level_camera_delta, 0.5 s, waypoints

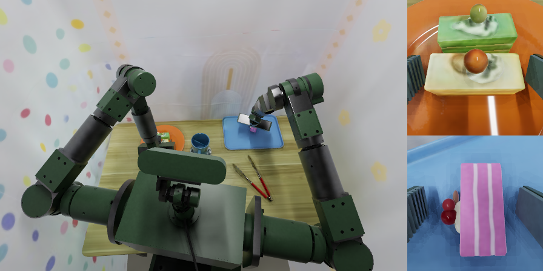R 258 922 687, 20 83 52, 93 0 -36, 73. L -212 921 575, -2 69 73, 100 0 4, 86. Camera 949, 0 83 56, 100 0 0

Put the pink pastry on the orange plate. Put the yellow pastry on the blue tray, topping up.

R499505498499499500459 L500502501500500500471
